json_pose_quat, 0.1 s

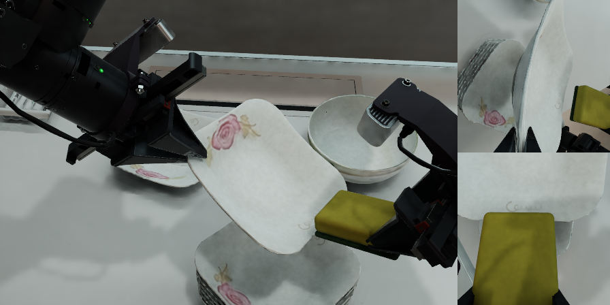R 249 -153 227, 13 51 -85, 82 -54 -19, 47. L 306 34 245, 17 -66 -73, -2 -74 67, 7. Camera -25 -28 609, 67 5 -74, 8 -100 0
{"right": {"position": [0.249, -0.153, 0.227], "rotation": [0.204, -0.858, -0.437, -0.179], "gripper": 0.047}, "left": {"position": [0.306, 0.034, 0.245], "rotation": [0.358, 0.930, 0.024, 0.084], "gripper": 0.007}}

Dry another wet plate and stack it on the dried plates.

{"right": {"position": [0.251, -0.162, 0.237], "rotation": [0.202, -0.840, -0.446, -0.232], "gripper": 0.002}, "left": {"position": [0.306, 0.040, 0.248], "rotation": [0.357, 0.929, 0.041, 0.085], "gripper": 0.000}}
